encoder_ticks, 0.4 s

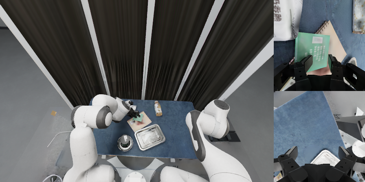R joints -14 -42 -9 -153 -6 112 51, 303 -388 329, 1 0 -100, -91 42 -1, 85. L joints 8 34 -22 -121 -55 147 -4, 536 19 42, -2 -63 -78, -5 -78 63, 35. Camera -42 9 1133, 64 2 -77, 5 -100 1
1884,1571,1950,312,1979,3319,2629,85,2136,2435,1795,671,1427,3722,2002,35

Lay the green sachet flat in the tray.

1884,1571,1950,312,1979,3319,2629,85,2176,2390,1806,611,1426,3690,2041,36
